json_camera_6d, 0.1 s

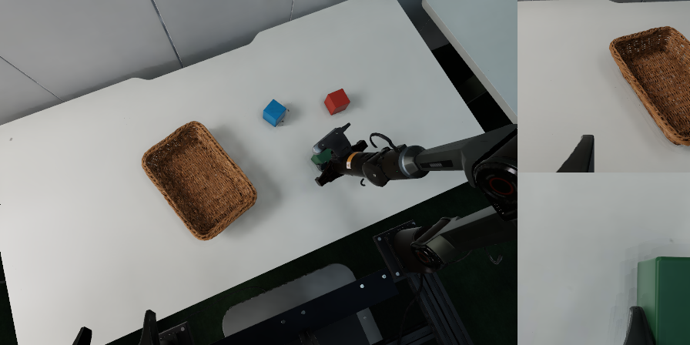R 194 -33 769, -27 -9 96, 77 -62 16, 49. L -219 240 423, -16 -69 71, 97 -24 -1, 98. Camera 768, 0 -24 -97
{"right": {"position": [0.194, -0.033, 0.769], "rotation": [-0.577, -0.783, -0.232, 0.772, -0.616, 0.157], "gripper": 0.049}, "left": {"position": [-0.219, 0.240, 0.423], "rotation": [-0.175, -0.684, -0.708, 0.972, -0.236, -0.013], "gripper": 0.098}}

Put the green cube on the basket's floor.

{"right": {"position": [0.193, -0.036, 0.768], "rotation": [-0.571, -0.786, -0.238, 0.777, -0.611, 0.155], "gripper": 0.025}, "left": {"position": [-0.219, 0.240, 0.422], "rotation": [-0.175, -0.684, -0.708, 0.972, -0.236, -0.013], "gripper": 0.098}}
